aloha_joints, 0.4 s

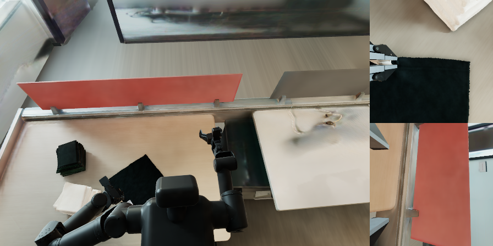R joints -3 -8 0 -117 -9 41 4, 565 -214 229, 95 15 -28, 15 -99 -2, 107. L joints 56 67 12 -125 119 13 58, 190 384 32, 10 9 -99, 61 -79 -1, 9. Camera -108 -27 1402, 52 -2 -85, -5 -100 0
[0.976, 1.168, 0.210, -2.188, 2.072, 0.219, 1.008, 0.09, -0.052, -0.134, 0.007, -2.037, -0.155, 0.719, 0.076, 1.00]

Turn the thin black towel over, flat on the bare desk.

[1.158, 1.072, 0.683, -2.323, 2.276, 0.429, 1.185, 0.00, -0.052, -0.134, 0.007, -2.037, -0.155, 0.719, 0.076, 1.00]
